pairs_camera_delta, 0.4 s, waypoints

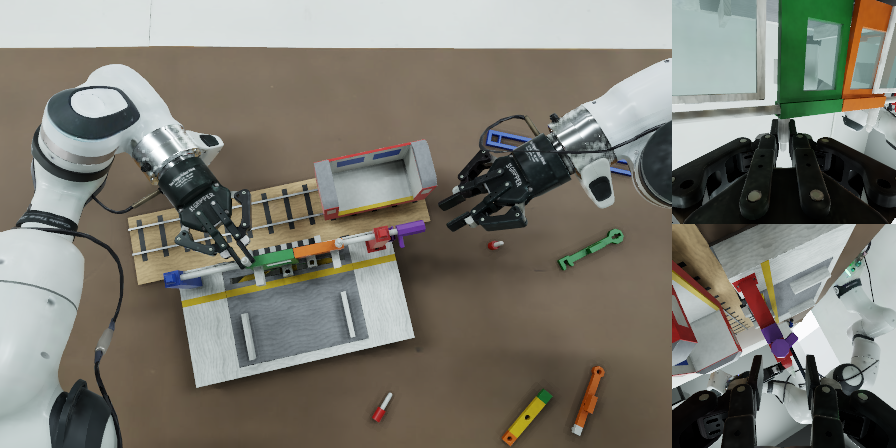R 173 -15 695, -79 47 39, 19 80 -58, 34. L -135 51 680, 61 79 -8, 79 -60 15, 12. Camera 873, 1 -15 -99

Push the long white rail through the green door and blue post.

R: position x=-9 y=-6 z=+3 rotation rx=+0.1 ry=-2.1 rz=+0.4 grip=-1 | L: position x=+1 y=-1 z=+0 rotation rx=+0.4 ry=+0.3 rz=-0.4 grip=-12
